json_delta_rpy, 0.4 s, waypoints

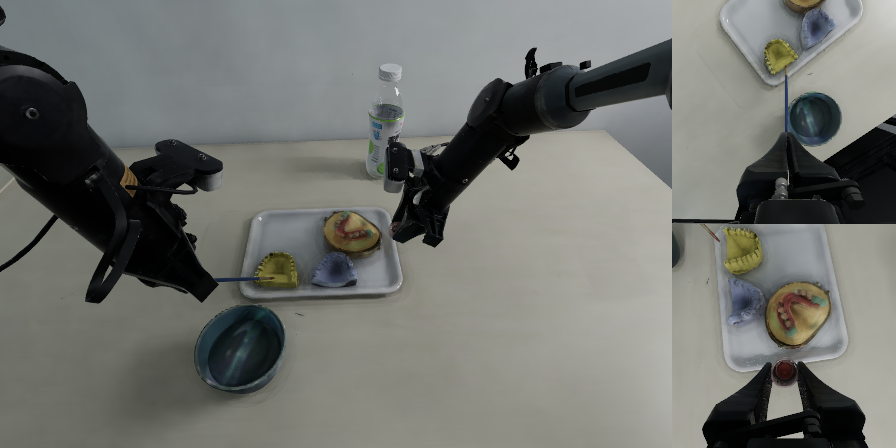R 382 -125 62, 6 44 -90, 99 -12 0, 30. L 219 146 163, 16 -10 -98, -62 -79 -1, 3. Camera -7 -18 464, 71 0 -71, -2 -100 -2

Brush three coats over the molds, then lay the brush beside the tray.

{"right": {"position": {"x": -0.2, "y": 0.2, "z": 0.4}, "rotation": {"roll": 0.1, "pitch": 0.0, "yaw": -0.3}, "grip": 0.20}, "left": {"position": {"x": 44.1, "y": -75.4, "z": 40.8}, "rotation": {"roll": -0.2, "pitch": -3.0, "yaw": -14.1}, "grip": 0.00}}
